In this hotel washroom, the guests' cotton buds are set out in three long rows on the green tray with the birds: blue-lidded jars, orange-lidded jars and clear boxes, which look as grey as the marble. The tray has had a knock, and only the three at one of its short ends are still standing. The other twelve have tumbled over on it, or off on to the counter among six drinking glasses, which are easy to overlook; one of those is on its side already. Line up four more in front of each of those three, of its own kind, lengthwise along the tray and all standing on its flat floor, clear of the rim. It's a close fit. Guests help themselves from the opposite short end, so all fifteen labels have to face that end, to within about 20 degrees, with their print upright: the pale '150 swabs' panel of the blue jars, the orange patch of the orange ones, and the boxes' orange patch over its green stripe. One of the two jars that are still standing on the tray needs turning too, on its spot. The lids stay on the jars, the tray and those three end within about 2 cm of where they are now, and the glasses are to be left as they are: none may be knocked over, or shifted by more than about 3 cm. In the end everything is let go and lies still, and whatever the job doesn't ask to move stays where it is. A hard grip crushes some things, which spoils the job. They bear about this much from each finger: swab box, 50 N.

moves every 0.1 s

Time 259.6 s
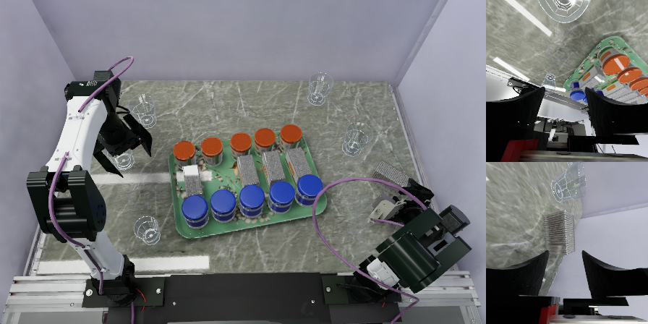C559 R614719367481528594533412533072 L427697371501600506572495570086

R506499496493512513500 L480488504504491502500
R505500498494512512500 L483488504504492502500
R505500499494511511500 L484489504503492502500
R506497499495511509500 L484489504503492502500
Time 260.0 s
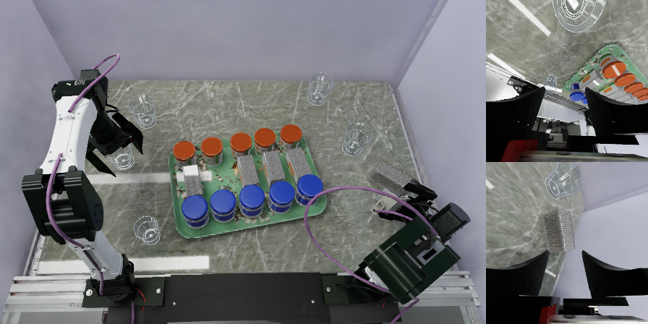C559 R615718367487530594545417533072 L422696371500600507567494574086

R506497499496509506500 L486491504503493502500
R507497499496510506500 L488493503502494502500
R507496500496510506500 L488494503502494502500
R507495500497510506500 L488495503502494502500
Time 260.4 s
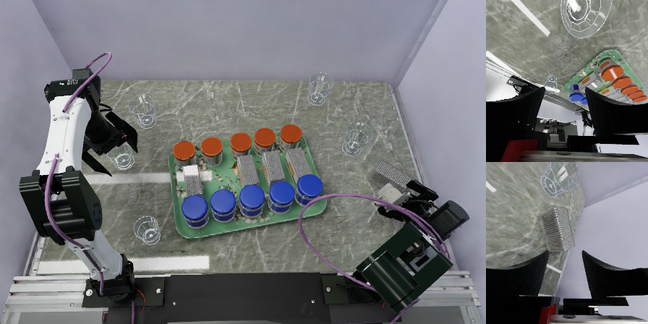C559 R615718366491532594552421532072 L420695371500600508564494577086

R508493501498510506500 L487495504502494501500
R508493501498511506500 L488495504502494501500
R507494501498509504500 L491495504502495501500
R507494501498507502500 L494495504502496501500
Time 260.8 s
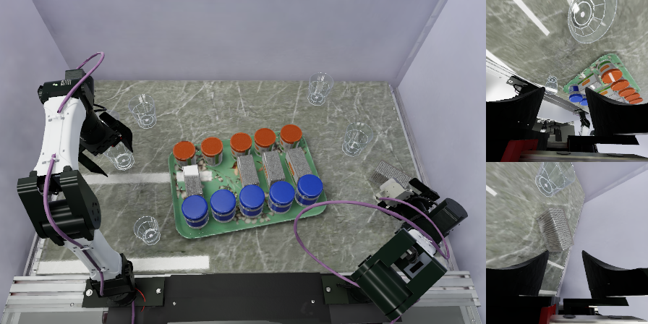C559 R615717366495532594559424529072 L417695371500600508561494579086

R507495500498505501500 L496495504502497501500
R507496501498503500500 L496495504502497501500
R507494502499503499500 L496496504502497501500
R507492503500502498500 L497496504502498501500
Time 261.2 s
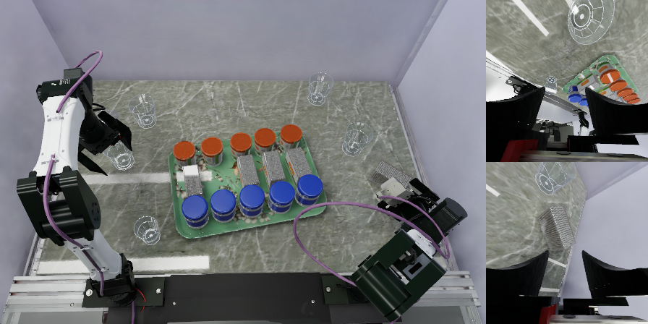C559 R616717366497534594562427529072 L417694371499600509559493580086

R507492503501502497500 L498498502
R505494502 L498499502
R502497501
R501498501
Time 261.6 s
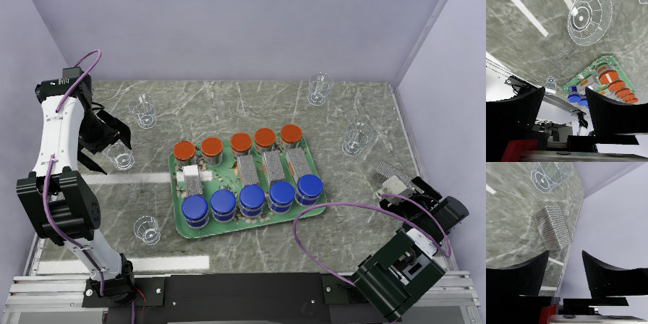C559 R617716366499534594561426528072 L416694372499600510559493581086

R500497501
R500498501
R501498501
hold
